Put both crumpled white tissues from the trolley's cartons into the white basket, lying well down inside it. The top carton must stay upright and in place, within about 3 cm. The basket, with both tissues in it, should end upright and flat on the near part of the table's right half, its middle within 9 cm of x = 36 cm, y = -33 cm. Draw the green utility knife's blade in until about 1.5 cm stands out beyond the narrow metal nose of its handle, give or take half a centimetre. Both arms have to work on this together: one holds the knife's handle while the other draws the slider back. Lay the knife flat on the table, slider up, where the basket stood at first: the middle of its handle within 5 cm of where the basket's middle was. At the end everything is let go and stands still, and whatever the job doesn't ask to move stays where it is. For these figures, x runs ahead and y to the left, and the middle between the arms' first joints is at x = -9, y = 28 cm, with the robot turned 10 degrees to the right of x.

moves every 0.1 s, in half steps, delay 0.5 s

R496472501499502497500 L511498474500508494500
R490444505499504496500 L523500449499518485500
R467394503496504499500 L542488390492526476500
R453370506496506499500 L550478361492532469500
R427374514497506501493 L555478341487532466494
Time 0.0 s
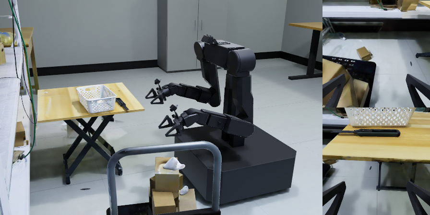C520 R481671746412535467464497593099e586680798 L503674634412537470467499594099e618682660

R413394517497502497493 L554486343489532464494
R385424524502500490486 L556494346494532464494
R361446526501500485491 L555494341495532462500
R351464531502500482485 L552496351494526464500
R351470531504500478491e358420529 L544498367496520469500
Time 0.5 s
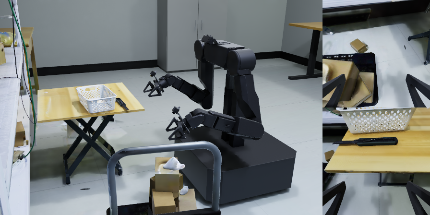C520 R477657745417545468465502594098e570681794 L511673620416554494493501600098e624672636

R348482532502498475490e370408536 L534504406502514477500
R347494530504496476500 L526506427502508482500
R348512526503496474494 L515504459502502490500
R351520523502496471500 L504500476
R364522530504498472495e412390513 L503498491
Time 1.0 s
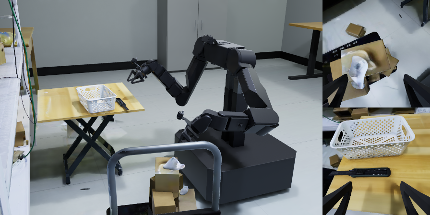C520 R449640746424553463461508592075e532672792 L524669589437576515529504596091e626643603

R381522529502498475500e421386512 L502498494
R411524534506502479500 L502498494
R437524528502504482500 L502498494
R469518516502502490500 L502498494
R488512515500502494500 L501496496
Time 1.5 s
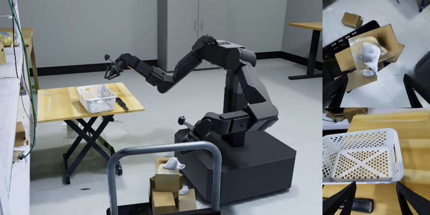C520 R414636749437565457456516588064e506651795 L527670578447582520535501594091e622633597

R497506509 L501496498
R497502509
R497500509
R497500509
R497498509
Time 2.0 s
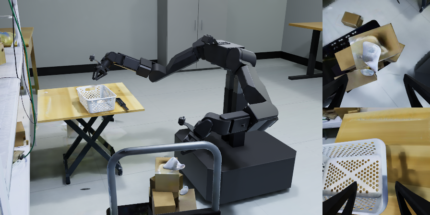C520 R398638751446572457456520588062e494633795 L528670578447582520535500594091e622633597

R497496508
R497496508
hold
hold
hold
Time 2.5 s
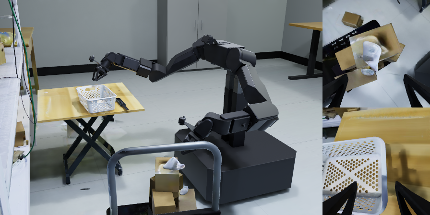C520 R398639752446572457456520588062e494633795 L528670577447582520535500594091e622633597

hold
R489516496 L487524500
R479532493 L473548499500502500500
R474552489501500496495 L455576501503502499500
R473564480501498496495 L445598512507504498500
R478562477500498494500 L452588517509502499500
R487560470500498494500 L462568516507498498500
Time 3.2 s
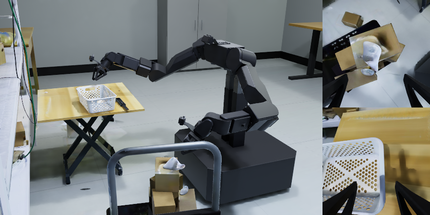C520 R397639752446572457456520588062e494632795 L528670577447582519535501594091e621633597

R491552467 L472554513
R494546470499496496500 L470548519
R499528474 L478532520
R504514478 L488518515
R504506476499498497495 L495510509502500501495
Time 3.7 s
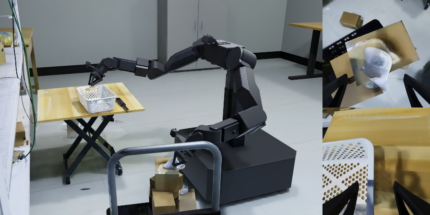C520 R390649753444572458457519588057e492629794 L518685576447582520537502593091e610640599

R504504476498498499495 L495508509502500501495
R503504474498496499490 L497510509501502498490
R505504474498496499490 L497512509501502498490
R503504480500498500490 L495510507501500498490
R502500490500500500490 L495506507502500501490
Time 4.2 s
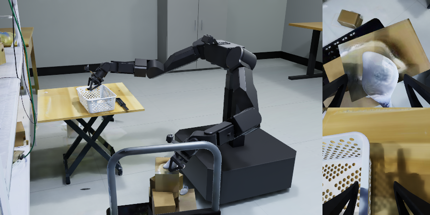C520 R388655752445572458457519588056e490626791 L515691577447582520536501593090e605642600

R501502496500500500490 L497502503500502500490
R502502494500498500490 L500500500500500500490
R501502496500498500490 L500500500500500500490
R501502498500500500490 L499500502500500500490
R500502500500500500490 L499498502500500500490
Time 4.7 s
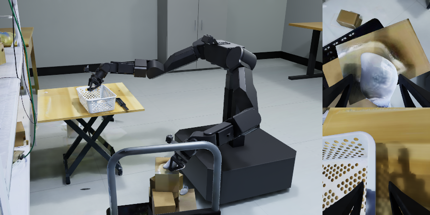C520 R389656750446573457457520588038e490627790 L514692578447582521537501593072e605643601

R500500500500500500490 L499498502500500500490
R500500500500500500492 L499500502500500500490
R500502500500500500494 L499500502500500500490
R499502502500500500494 L499500502502500501490
R501500503500500500495 L499500502500500500495
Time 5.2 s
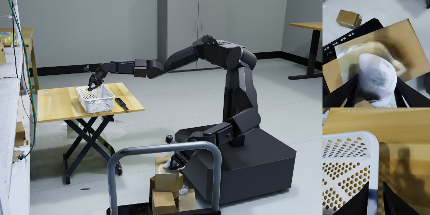C520 R389655749446572457456520588019e490627790 L514693578447582521537501593051e605643601

R501504503501500498495 L500500500500500500495
R503482503500500500505 L499476502500500500495
R506464506 L499452504500500500505
R507440509 L497426501
R506422513 L501412498
